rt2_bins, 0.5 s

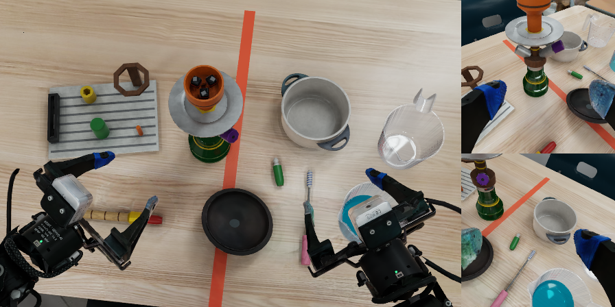R 255 -148 196, 81 48 -34, 55 -83 13, 83. L 236 118 199, 77 -59 -24, -61 -79 0, 78. Camera 58 -32 897, 31 4 -95, 12 -99 0

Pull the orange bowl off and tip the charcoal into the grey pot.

0 154 179 137 157 113 151 35 161 115 92 129 128 101 72
